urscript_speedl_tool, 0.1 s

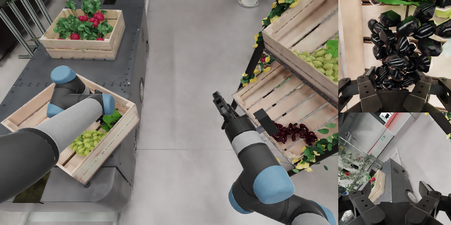R 170 464 361, -16 21 96, 64 77 -6, 85. L -363 747 531, 8 98 15, -47 17 -87, 60. Camera 800, 0 82 57, 100 0 0

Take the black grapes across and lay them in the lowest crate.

speedl(in_tool([-0.012, -0.049, 0.015, 0.46, 0.11, -0.09]), a=5) # right
rq_move(0) # right
speedl(in_tool([0.003, -0.006, -0.058, 0.00, 0.00, 0.00]), a=5) # left
rq_move(194) # left
